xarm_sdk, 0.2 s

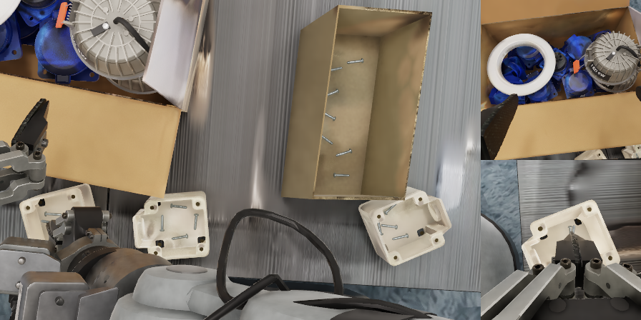R 182 186 53, 10 46 -88, 99 -3 10, 2. L 311 208 250, 57 -9 -81, -14 -99 1, 100. Camera 299 39 724, -5 -5 -100, 11 -99 4
right.set_servo_cartesian([182.3, 186.4, 53.1, 173.5, -27.1, 91.3])
right.set_gripper_position(18)
left.set_servo_cartesian([311.0, 207.8, 249.5, 179.2, -35.5, -7.8])
left.set_gripper_position(850)

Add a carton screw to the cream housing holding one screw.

right.set_servo_cartesian([186.5, 191.6, 34.5, 173.7, -26.9, 90.3])
right.set_gripper_position(7)
